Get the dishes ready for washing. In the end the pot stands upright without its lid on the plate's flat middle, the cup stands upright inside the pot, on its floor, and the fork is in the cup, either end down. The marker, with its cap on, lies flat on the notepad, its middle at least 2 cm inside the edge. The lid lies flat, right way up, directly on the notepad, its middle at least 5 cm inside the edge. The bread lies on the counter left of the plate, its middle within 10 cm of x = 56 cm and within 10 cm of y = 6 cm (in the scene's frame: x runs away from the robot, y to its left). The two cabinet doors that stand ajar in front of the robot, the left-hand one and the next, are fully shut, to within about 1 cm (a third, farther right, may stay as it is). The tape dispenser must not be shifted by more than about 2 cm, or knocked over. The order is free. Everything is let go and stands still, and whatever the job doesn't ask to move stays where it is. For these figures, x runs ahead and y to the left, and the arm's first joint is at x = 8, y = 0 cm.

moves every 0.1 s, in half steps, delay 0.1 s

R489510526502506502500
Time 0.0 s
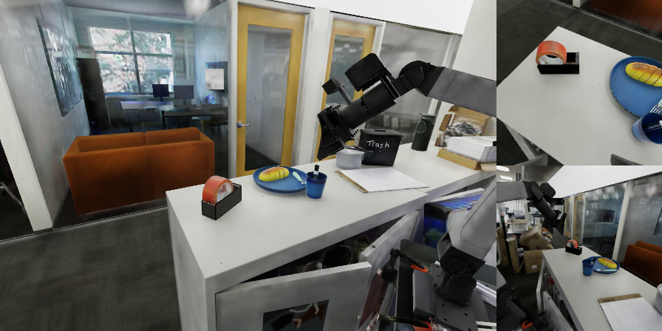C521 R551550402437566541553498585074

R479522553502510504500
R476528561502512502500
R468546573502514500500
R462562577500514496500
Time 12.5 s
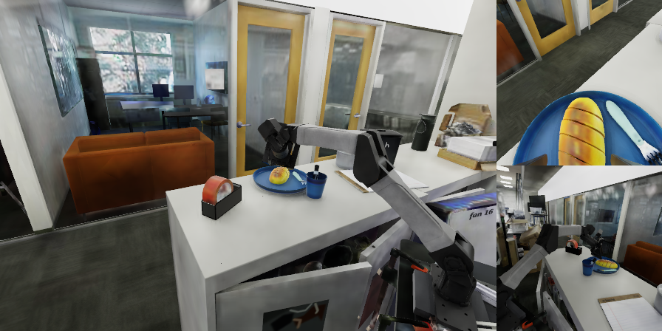C521 R534591479521550584595512470075

R494502504
R496490504
R496488504
R498494504
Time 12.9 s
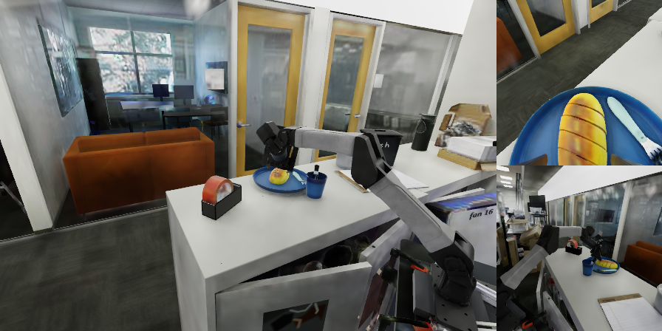C521 R533592479521550584595511470075

hold
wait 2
R500518502498500498500
R500532504496500496500
R500542504496502494500
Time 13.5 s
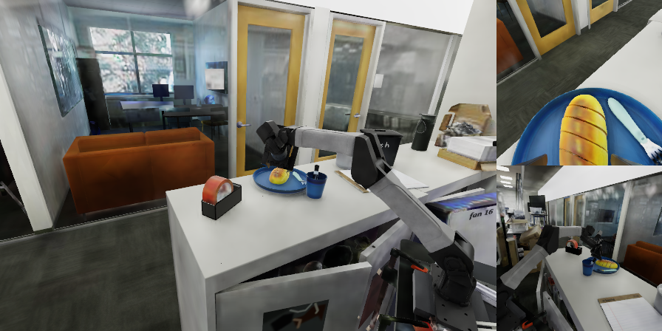C521 R533592479521550584595511470075

R500536504496502494500
R502530502
R504520500496502496500
R506516498
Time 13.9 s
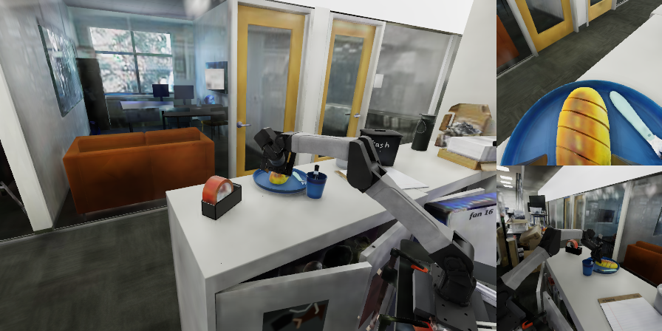C521 R533598480522551583595509469075

R506522498496502496500
R508528496494502494500
R508532498494502494500
R508530498494502494500
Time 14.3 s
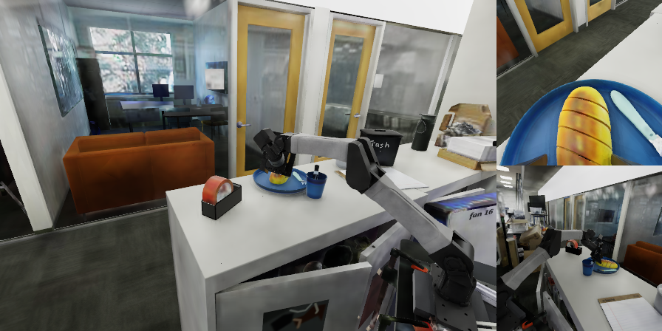C521 R532599480523551583595509468075

R506526496492500494500
R506522496494500496500
R506516494494500496500
R508512494494500498500
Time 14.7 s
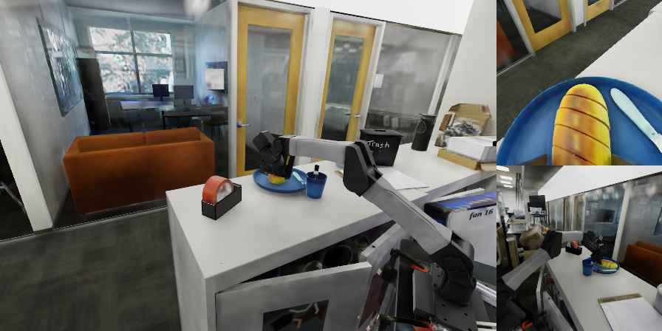C521 R532601481524551583594507468075

R508512494494500498500
R508512494494500496500
R506512494494500496500
R504510496
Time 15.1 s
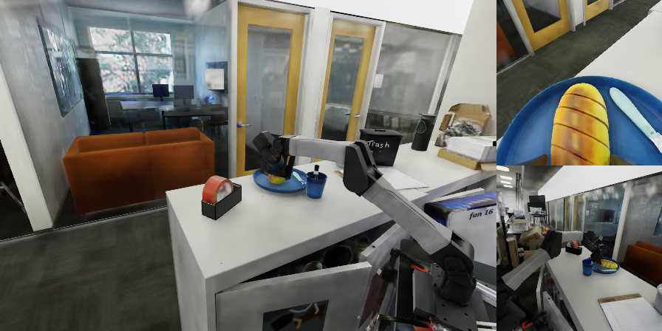C521 R533602480525552582594506467075

R502506498
hold
hold
hold
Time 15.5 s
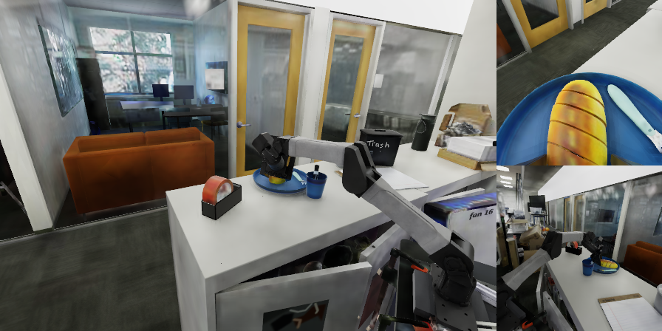C521 R533603480526552581594504467075

R498498500500498502460
R498498500500498502460
R498498500500498502467
R498496500500498502468
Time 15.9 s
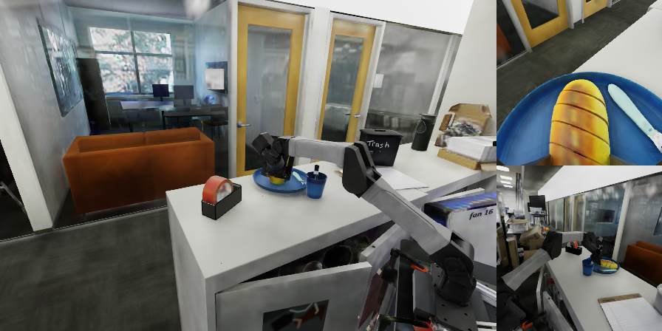C521 R533603479526553581594505467063

R498498500500498502468
R498498498500498502468
R496464498504498506490
R496430496508498510490
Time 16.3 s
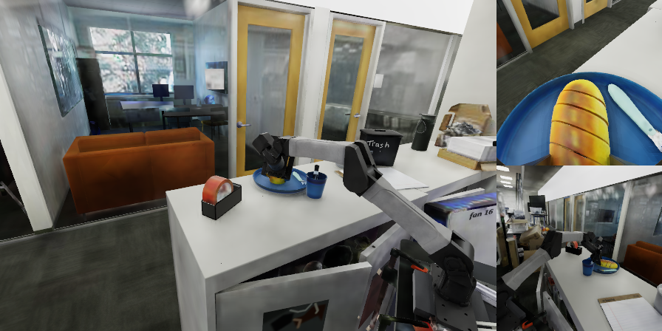C521 R533603479525552581594505467063

R493414476510494512490
R493398456510492514490
R486390436512488516490
R470386431519486520490
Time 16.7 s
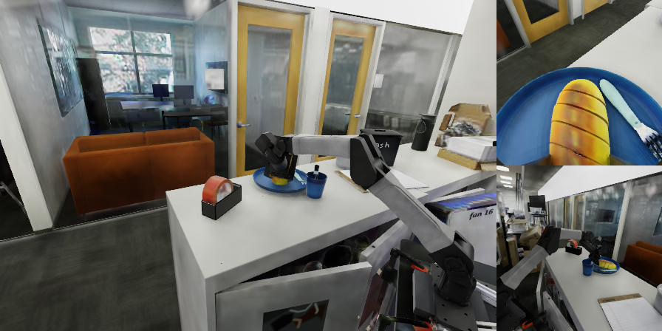C521 R536602474524555580595503469063

R464398439519486520490
R466408441519488520490
R470416441516488518490
R480422433514490516490
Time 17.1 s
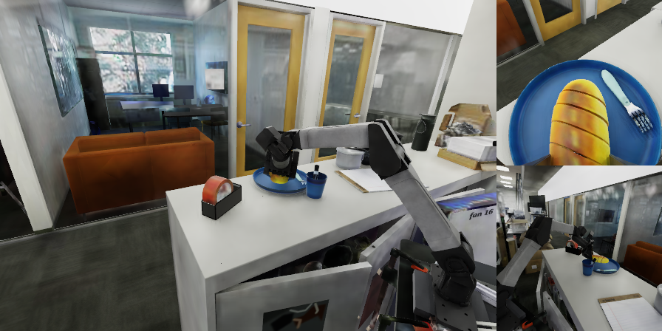C521 R532595461515555582597506478063

R481424453514492516490
R477424449516492518490
R476428445517492520490
R480434429514490518490
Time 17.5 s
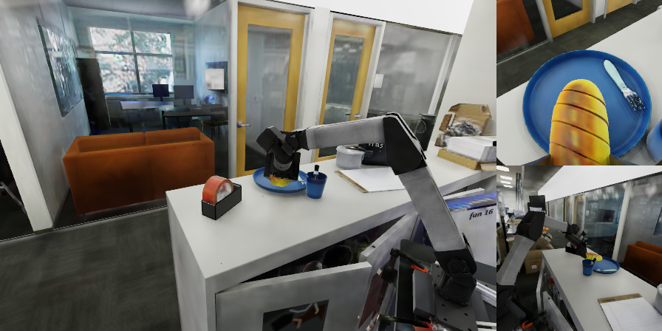C521 R531592448508555583599506486063

R481434447514494518490
R479438447515494520490
R480444445515496520490
R484452432514494518490
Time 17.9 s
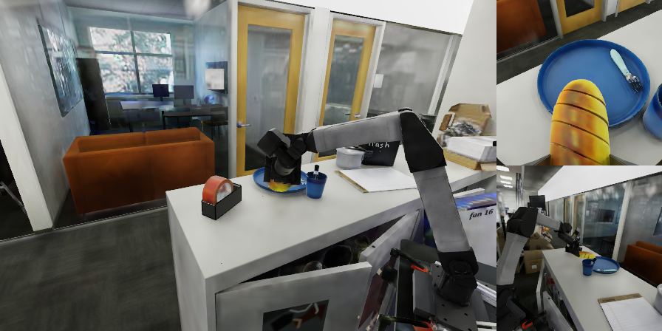C521 R529591437502555583600507493063

R483450448514496518490
R483454448515496520490
R483456448515498520490
R486462438515496520490
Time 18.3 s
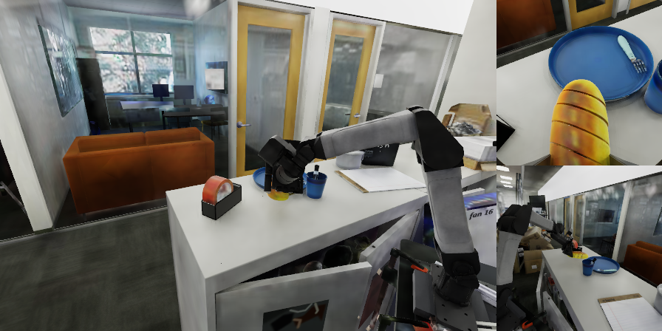C521 R527593425495556583600507501063

R485458454516498518490
R483460450517498520490
R483462452517500520490
R485466446515500520490
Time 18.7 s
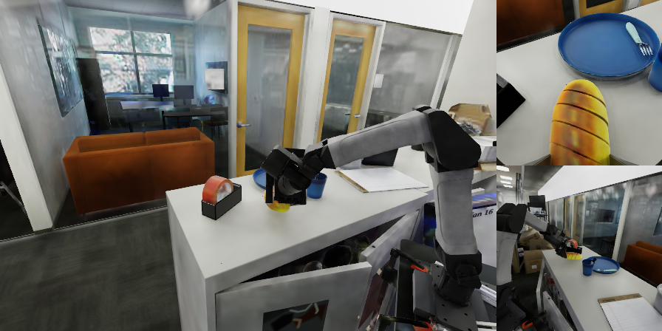C521 R526596413489556582599508508063

R483462458515500520490
R485472474514502516490
R488478490514506514490
R490482496514506510490
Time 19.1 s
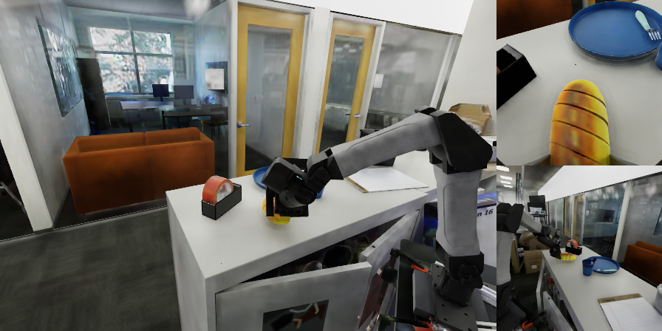C521 R525599403484557581599508514063

R490480504514508510490
R488486506512508508490
R488492510512508506490
R490498514512508504490
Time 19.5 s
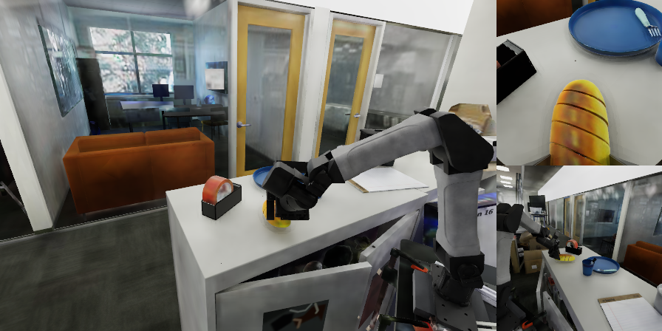C521 R525600401484556581599508514063

R490504514512508500490
R490508514512506500490
R490508514512506500490
R490504514512506500490
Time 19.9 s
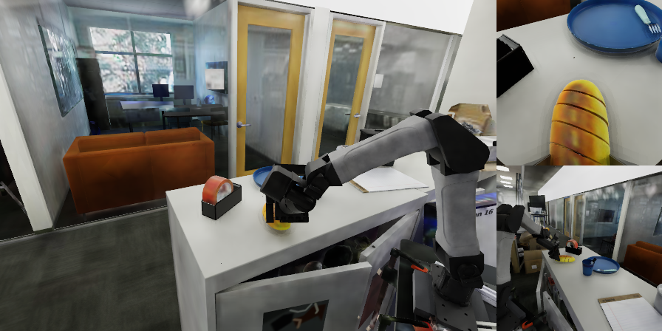C521 R526603401486557581599506513063

R490498514512506502490
R490498512510506502490
R490496512510506502490
R490496510510506502490
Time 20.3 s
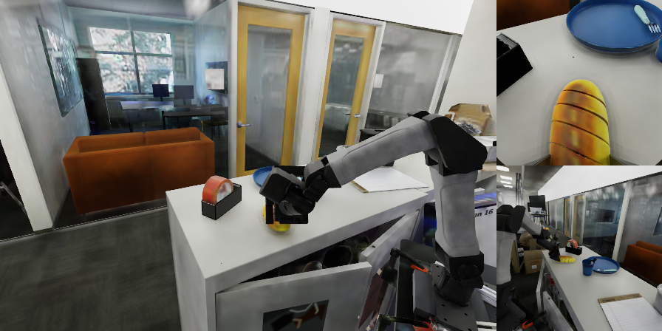C521 R525604402486556582599506513063

R490496510510506502490
R490496510508504502490
R490494510506504502490
R490490506
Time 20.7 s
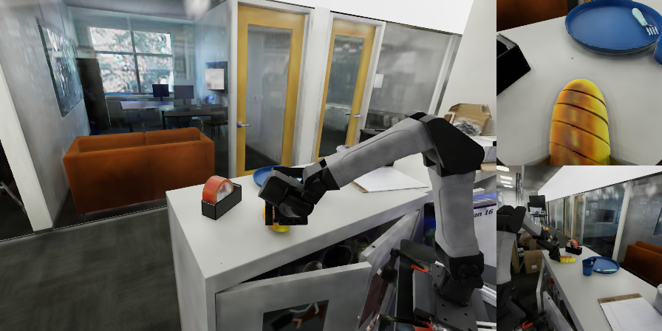C521 R525604402488554583599505512063

R490490504
R494490504
R498490502
R500490502
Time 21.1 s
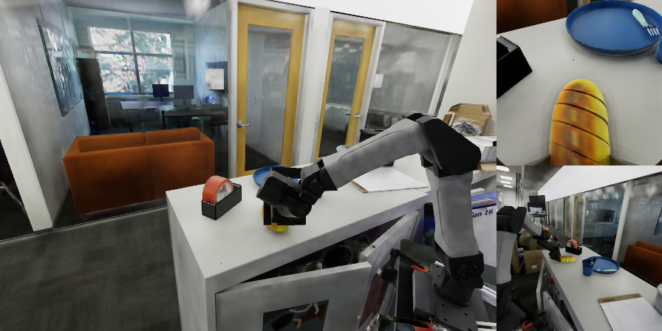C521 R524604403488553584599505511063

R500492502
R502494502
R502496502
R504498502
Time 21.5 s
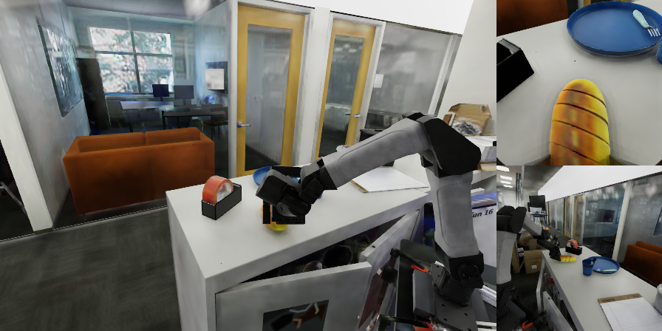C521 R524604403488553584599506511063

R504498502
R504498500
R504498500
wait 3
R502498500500500500514
R502498500500500500512
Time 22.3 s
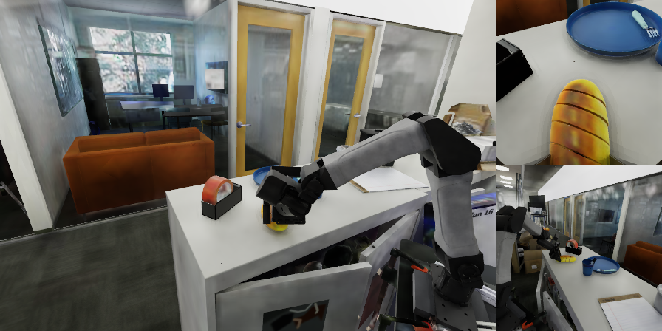C521 R524604403488553584599506511063

R500498500500500500512
hold
hold
hold
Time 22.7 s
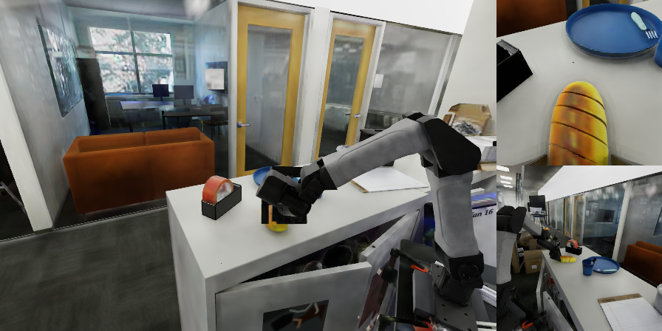C521 R524603403488552584599505511075

R504466484
R505434470500496500500
R523432449500486500500
R540440433502478502500
R552466435502476498500
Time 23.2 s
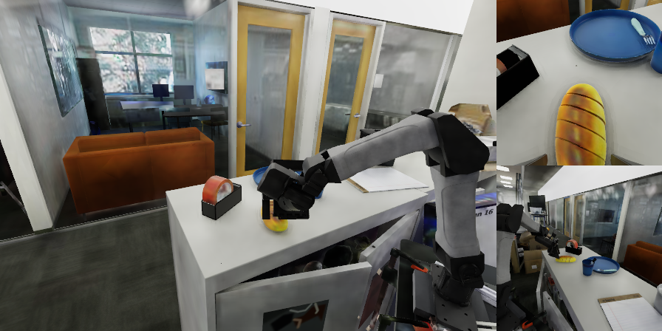C521 R525596399485552584599507514075

R562500436502470492500
R560520438502466488500
R554526438502466490500
R542522435500464496500
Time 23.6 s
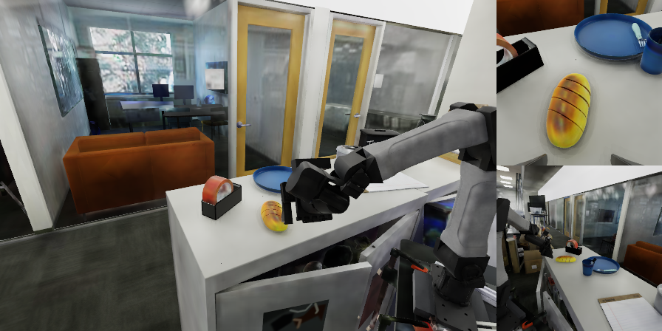C521 R538593388474551582596502529075

R536522431498462500500
R536528431496462500500
R538536429496460498460
R536544429496460498460
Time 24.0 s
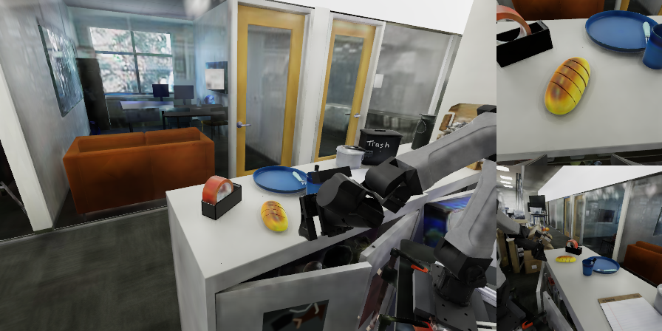C521 R545595379463551578590500543068

R540550427496460498460
R523538447496472498462
R519548453494476500483
R517560456494476500500
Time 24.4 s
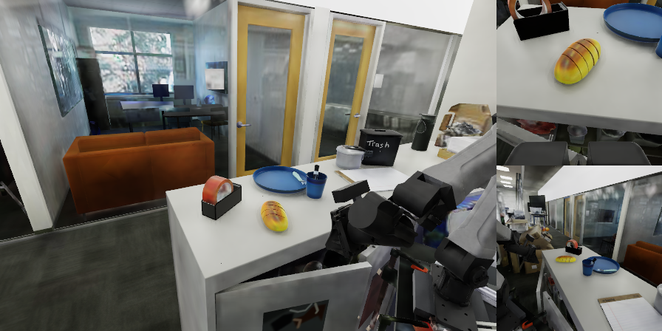C521 R552600370451551571582499557000

R529580449496472498500
R519562459496478498500
R503562470494484502500
R493570476492490506500
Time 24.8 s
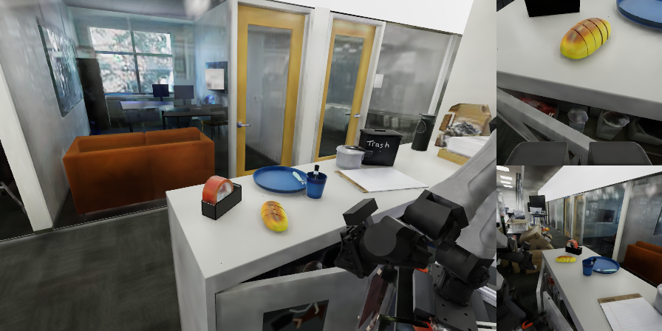C521 R557610365446551567576497564000

R495576478492490502500
R498590482494490498500
R492590484492492502500
R490568482492492504500
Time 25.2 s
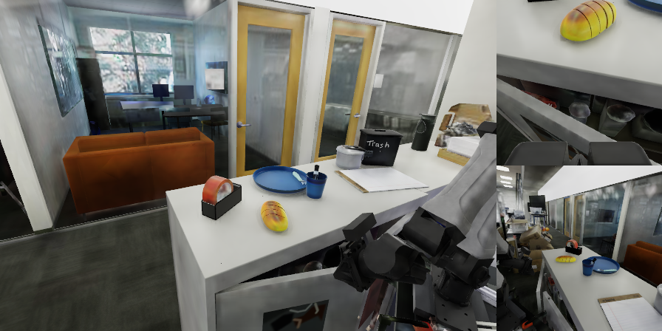C521 R558622365446552566576496565000

R482554498492492506500
R470538511492492508500
R463530531492492506500
R463520545494492502500
